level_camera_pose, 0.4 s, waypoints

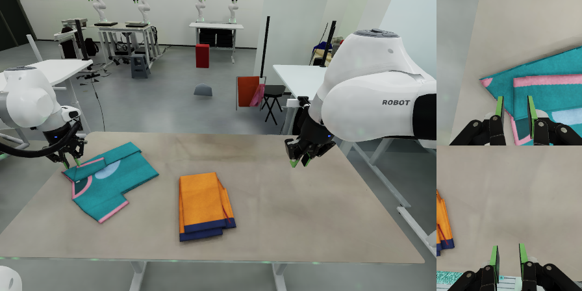R 248 391 438, -3 99 17, 99 0 16, 33. L -516 531 555, 0 100 0, 92 0 39, 31. Camera 578, 2 61 79, 100 -3 0
R562598359497599517599500516033 L371633389500600500592500539031

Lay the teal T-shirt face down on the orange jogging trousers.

R562598359498599517599500516033 L371637389500600500592500539031
